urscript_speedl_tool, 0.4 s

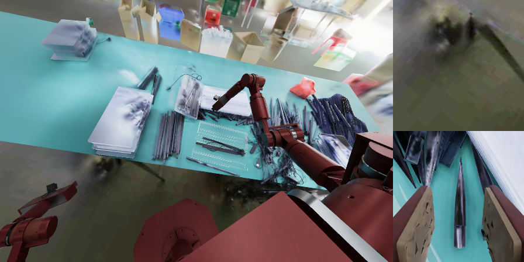R 205 631 583, -27 94 21, 62 0 79, 24. L -534 768 105, -26 79 55, 89 -2 45, 74. Base. Head -28 60. Camera 742, 11 84 53, 99 -13 0

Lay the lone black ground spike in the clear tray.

speedl(in_tool([-0.022, -0.003, 0.028, 0.00, 0.00, 0.00]), a=5) # right
rq_move(175) # right
speedl(in_tool([0.000, 0.000, 0.000, 0.00, 0.00, 0.00]), a=5) # left
rq_move(0) # left
set_base([0.000, 0.000, 0.000])
set_head([0.00, 0.00])
